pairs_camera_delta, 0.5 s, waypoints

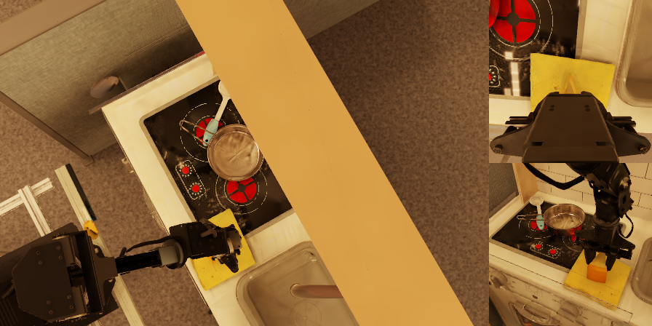R -41 140 1248, 0 15 99, 56 82 -12, 27. Camera 1296, 0 -14 -99

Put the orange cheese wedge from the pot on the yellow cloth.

position x=+0 y=+3 z=+4 rotation rx=-0.2 ry=-0.9 rz=+0.1 grip=-2
